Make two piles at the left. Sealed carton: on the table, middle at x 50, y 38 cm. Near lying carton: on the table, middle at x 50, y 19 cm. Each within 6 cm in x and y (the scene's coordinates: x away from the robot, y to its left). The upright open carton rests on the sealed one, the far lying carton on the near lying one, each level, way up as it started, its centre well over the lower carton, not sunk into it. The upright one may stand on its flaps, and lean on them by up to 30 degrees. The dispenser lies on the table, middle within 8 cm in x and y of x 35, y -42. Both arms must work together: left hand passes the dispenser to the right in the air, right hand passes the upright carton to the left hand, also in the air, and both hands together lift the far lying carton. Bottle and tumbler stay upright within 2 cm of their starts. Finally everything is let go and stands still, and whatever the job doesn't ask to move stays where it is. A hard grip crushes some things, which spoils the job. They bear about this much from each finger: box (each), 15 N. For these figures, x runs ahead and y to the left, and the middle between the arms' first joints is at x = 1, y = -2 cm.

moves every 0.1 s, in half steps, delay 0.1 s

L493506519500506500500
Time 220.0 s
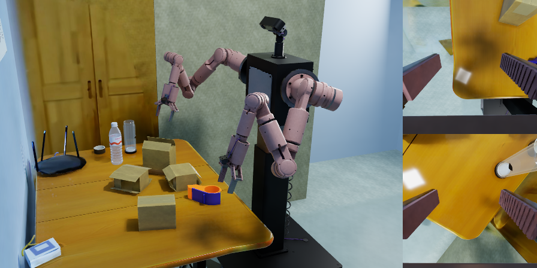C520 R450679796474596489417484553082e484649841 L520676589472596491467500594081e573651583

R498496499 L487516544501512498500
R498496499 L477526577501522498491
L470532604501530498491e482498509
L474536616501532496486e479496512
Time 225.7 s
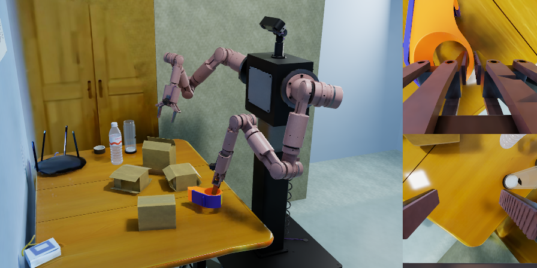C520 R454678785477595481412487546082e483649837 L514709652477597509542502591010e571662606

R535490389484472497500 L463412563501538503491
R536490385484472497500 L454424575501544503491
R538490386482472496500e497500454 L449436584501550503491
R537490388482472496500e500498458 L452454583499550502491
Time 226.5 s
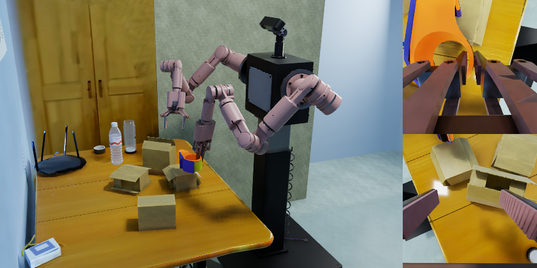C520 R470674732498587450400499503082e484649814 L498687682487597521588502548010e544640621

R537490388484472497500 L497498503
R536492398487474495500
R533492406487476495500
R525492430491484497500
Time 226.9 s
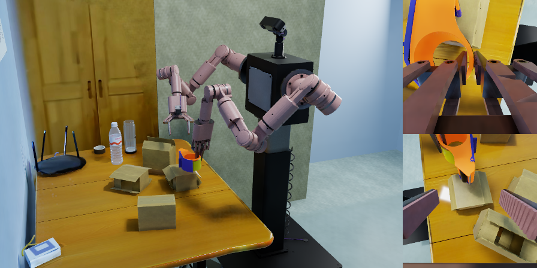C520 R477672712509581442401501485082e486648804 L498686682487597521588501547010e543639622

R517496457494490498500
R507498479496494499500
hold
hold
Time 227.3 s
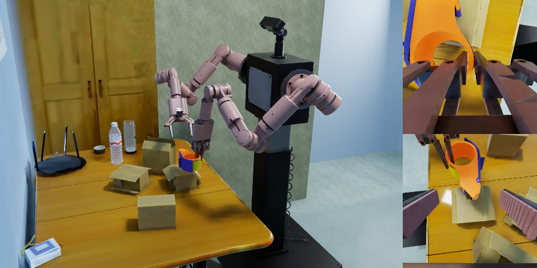C520 R480672704514579440402501478082e487648798 L498686682487597521588501547010e543639622

hold
R503512491500504500500
R505522479
R508532471500504500500
R507540468
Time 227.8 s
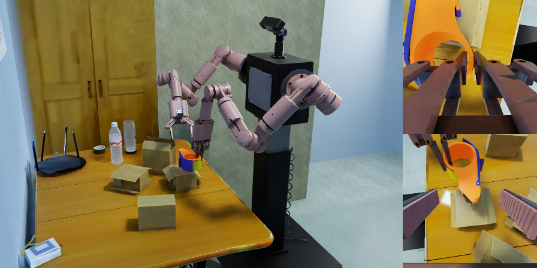C520 R480675700512578439402500481082e490649797 L498686682487597521588501547010e543639622

R509540469
R508540471
R506532477
R507526481
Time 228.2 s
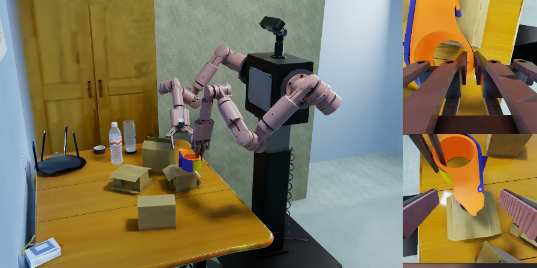C520 R481683694512578439402501481082e493651795 L498686682487597521588501547010e543639622

R504514489500500500460
R501502498500500500460
R500500500500500500460
R500500500500500500460
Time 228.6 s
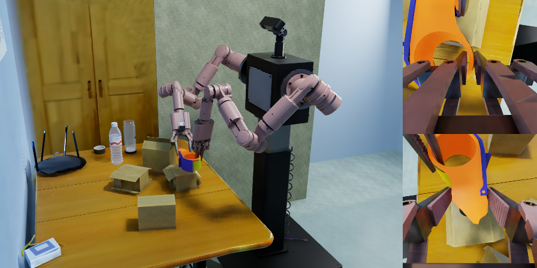C520 R482685692512579439402501481049e494651794 L498686682487597521588501547010e543639622

R500500500500500500460
R500500500500500500460
R500500500500500500460
hold
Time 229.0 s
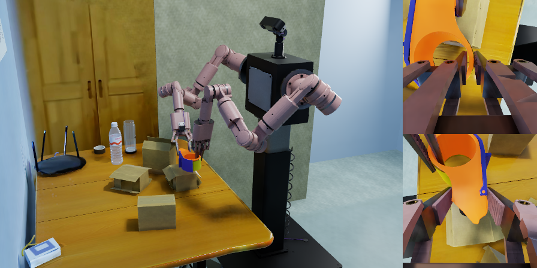C520 R482685692512579439402501481047e494651794 L498686682487597521588501547010e543639622

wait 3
L500500500500500500529
L502500501500500500529
L500500500500500500523
L500500500500500500506
hold
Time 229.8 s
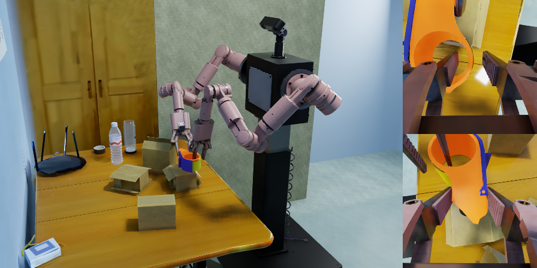C520 R482686692512579439402501482047e494651794 L498686682487597521588501547037e543638622

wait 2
L502482494
L505464491
L497440478503496503500
L490422463505494504500
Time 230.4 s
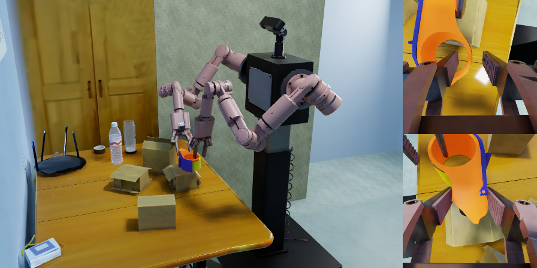C520 R482686692512579439402501482047e495652795 L498679680486596522588501548037e542637619

R505500521500502500490 L458442439510486508510
R509500541 L432466421514478514510
R516504574502506501490 L427486413512476513513
R524506600502508501490 L424496414512476513508
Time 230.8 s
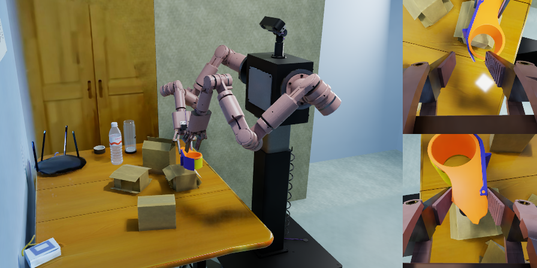C520 R484685699511579439402501483047e495654800 L488669667477593528582503558047e542634611

R529508612500508500490 L421510417511478510510
R528508618500508500490 L420524421510480508507
R527508622500508500490 L420534427510482508509
R527508622502510501490 L420542432510484508506
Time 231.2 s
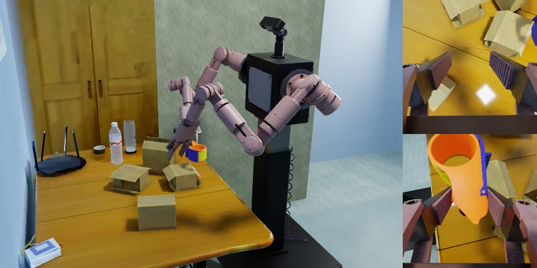C520 R491686723508578438401501489047e499662821 L470672651464588532572504570058e546636602

R521512622502510501490 L421548434508484507507
R514514622502508501490 L423552437508486507505
R505522625502508501490 L424554437509488505507
R490526624502510501490 L423554437507486505505
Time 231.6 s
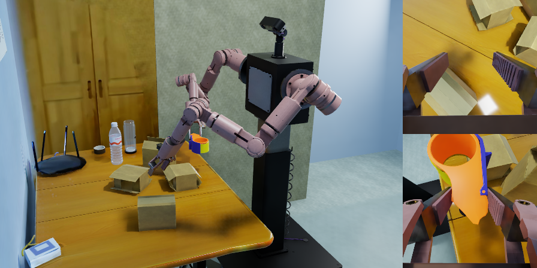C520 R494687749503578437400501496047e508662847 L452683636456583533564503577065e548637598

R478534624504512499490 L427546442506486506507
R468536620503512499490 L435542450507488505505
R458538614501512498490 L453528464506492502500
R451540610503510499490 L469514479503494503500
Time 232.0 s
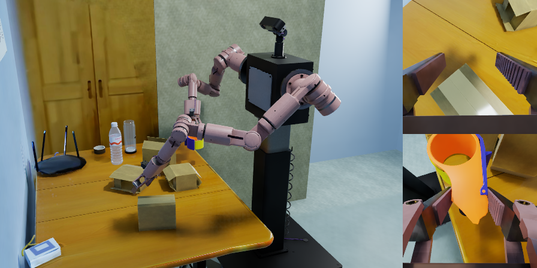C520 R488693775498578438400500503046e524655872 L437693624450580533556501583071e544631599

R446540604503510499490 L486506491
R443540603501512498490
R443542601499512497490
R445544597499512497490
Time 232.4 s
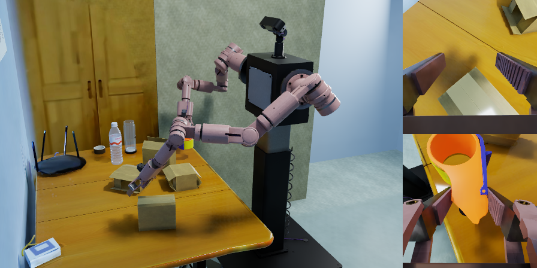C520 R476702798494579439401500510046e535651879 L434694622448579532555502584072e542628600

R464556559501508498490
R484568526
R497552509
R500532500
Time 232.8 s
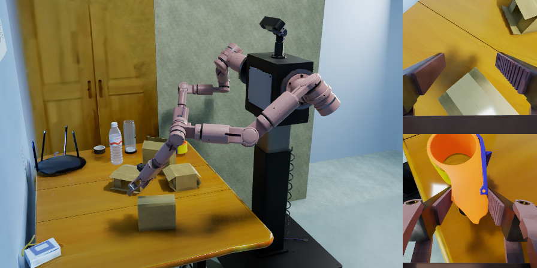C520 R470715810492579439401501515046e538652878 L434694622448579532555502584072e542628600

R501514498
hold
hold
hold
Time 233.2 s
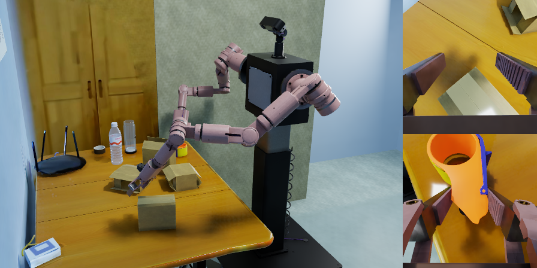C520 R470718810492579439401501515046e538653877 L434694622448579533555502584072e542628600

R500500500500500500527 L501518503
R500500500500500500527 L505536504
R499482502500500500523 L513544498
R501464504500500500506 L517544493
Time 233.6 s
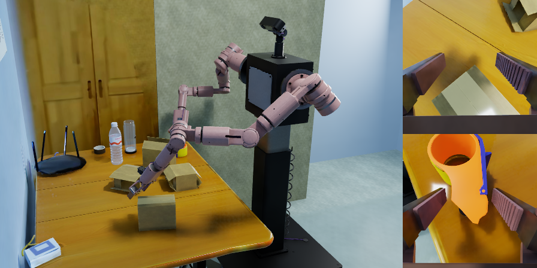C520 R469717809492579439401501515069e538653877 L435699622448579533554502584072e543630600

R499436504 L527526488501504498500
R497410503500502500500 L535508485501506498500e527528478
R480412472501510503500 L548502479500508500500
R464422441501518503500 L558502480500512500500
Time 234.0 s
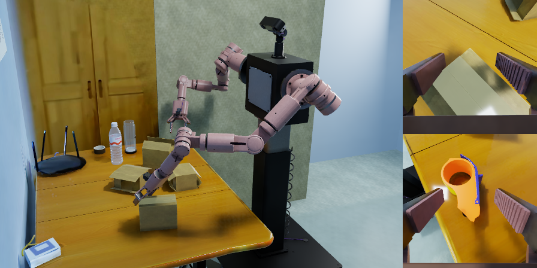C520 R469701808490579439402502518072e534650880 L441703620449579535558501582072e548636597

R460434422499518502500 L562504475500512500500
R454440414499520502500 L560504474500512500500
R453440411499522504500 L558502474500512500500
R453442411501522504500 L559502472500512500500
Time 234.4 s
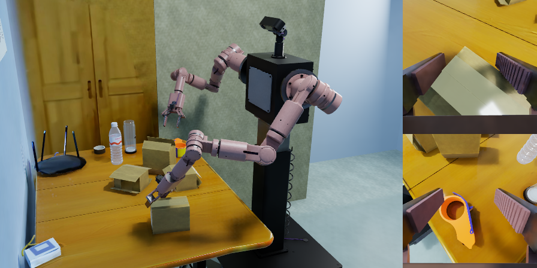C520 R458686789478578442407502537072e517650874 L456703615453579541566501575072e559643589

R463446406501532503500e391482453 L557502469498512499500
R471448401501542504500 L557502469498512499500
R487460404500548506495 L557502469500512500500
R500468409498556506495 L556502467500512500500
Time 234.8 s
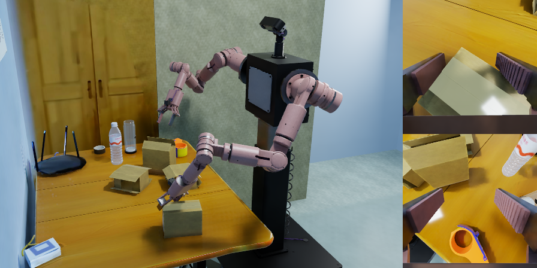C520 R452677772463579452422501562071e498649861 L467703610457579544573501569072e566645583

R513474415498556506495 L555502464500512500500
R525478418496556505500 L553502464500512500500
R535490423496556501500 L542502470500508500500
R540496429497558501500 L532502475500506500500
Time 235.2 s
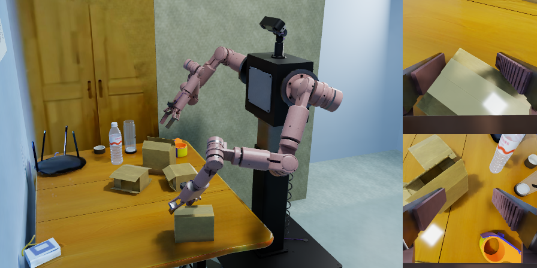C520 R454674757442578475459499591067e490654821 L479704603461579548579501561072e573645577

R542500436499558502500e546484351 L513488494
R541504442499556502500e554478371 L495474509
R542506447499554502500 L489450513
R543508451500554500500 L488430515
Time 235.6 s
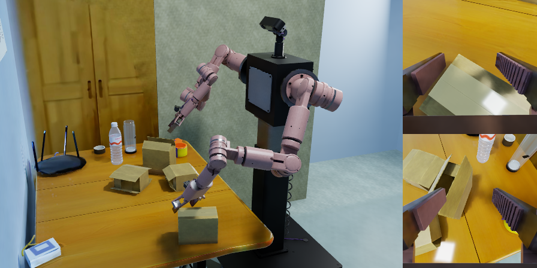C520 R461675745436577504505500600066e501652789 L481700602463579549580501560072e574644575

R532506463500540500500 L490426511
R524504474500524500500 L492426506
R510502489500512500500e534496476 L495444502
R504500495e524506493 L497464501
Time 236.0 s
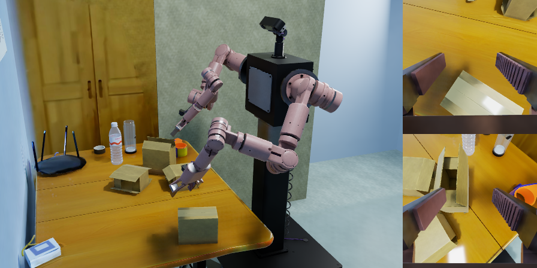C520 R467676738439576521532500595066e511647774 L479684604463579549580501560072e571639573

R504502499 L498484499
hold
hold
hold
